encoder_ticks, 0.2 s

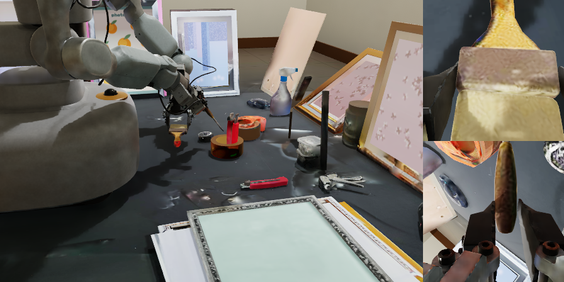R joints -51 82 -24 76 136 16 14, 425 175 147, 56 57 -60, -76 7 -65, 15. L joints 27 -52 46 -42 -21 -39 57, 324 184 69, -15 -75 -64, -98 20 0, 67. Camera 158 -1218 600, 19 91 -38, 98 -20 0
1467,2985,1778,2910,3591,2229,2207,15,2355,1456,2571,1573,1811,1601,2694,67

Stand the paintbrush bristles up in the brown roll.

1478,2995,1776,2891,3597,2231,2207,0,2369,1453,2533,1573,1832,1604,2707,26
